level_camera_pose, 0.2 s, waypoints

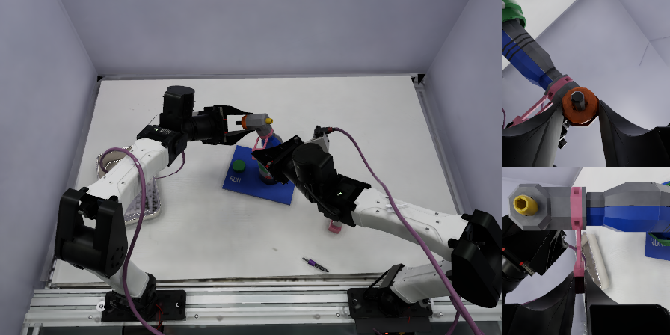R 27 740 461, -47 33 82, 43 90 -11, 10. L -9 720 539, 76 44 48, -9 -65 75, 38. Camera 969, 0 87 50, 100 -1 0
R507685365453533582543590489010 L498680385576544548491435575038

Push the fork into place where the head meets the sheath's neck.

R507685366453533582543590489000 L498680385576544548491435575000
